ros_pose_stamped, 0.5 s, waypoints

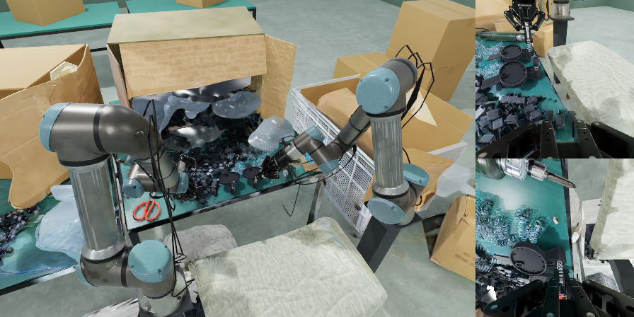R 334 -19 69, 17 70 -69, -98 18 -6, 10. L 342 257 49, -27 -65 -71, -92 38 0, 27. Camera -512 412 1005, 70 -27 -66, -36 -93 0
right_pose: {position: {x: 0.3337, y: -0.0192, z: 0.0688}, orientation: {x: -0.599, y: 0.699, z: 0.229, w: 0.317}}
right_gripper: {position: 0.0099}
left_pose: {position: {x: 0.3422, y: 0.2571, z: 0.0486}, orientation: {x: 0.514, y: -0.768, z: 0.212, w: 0.318}}
left_gripper: {position: 0.0267}

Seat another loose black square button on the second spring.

right_pose: {position: {x: 0.3339, y: -0.0191, z: 0.0618}, orientation: {x: -0.599, y: 0.699, z: 0.229, w: 0.317}}
right_gripper: {position: 0.0000}
left_pose: {position: {x: 0.3421, y: 0.2572, z: 0.0484}, orientation: {x: 0.515, y: -0.768, z: 0.212, w: 0.318}}
left_gripper: {position: 0.0272}
